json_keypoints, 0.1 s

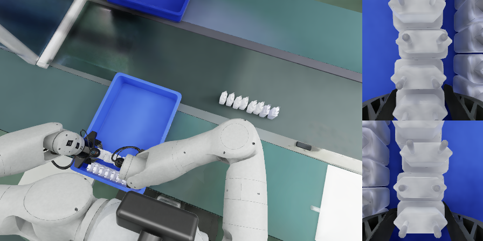R 122 184 42, 0 26 -96, 100 0 0, 48. L 122 351 41, 0 -17 -98, -100 0 0, 48. Camera 144 -17 934, 26 9 -96, 34 -94 0
{"right": {"points": [121.4, 152.7, 158.2, 87.7, 184.4, 42.4, 155.5, 184.5, 42.5]}, "left": {"points": [122.4, 371.5, 159.2, 88.5, 350.8, 41.1, 156.1, 350.8, 41.0]}}

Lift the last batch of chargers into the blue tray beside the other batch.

{"right": {"points": [122.3, 152.2, 158.0, 85.8, 184.1, 42.3, 159.1, 184.2, 42.4]}, "left": {"points": [122.3, 370.3, 159.6, 85.6, 349.8, 41.3, 158.9, 350.0, 41.3]}}
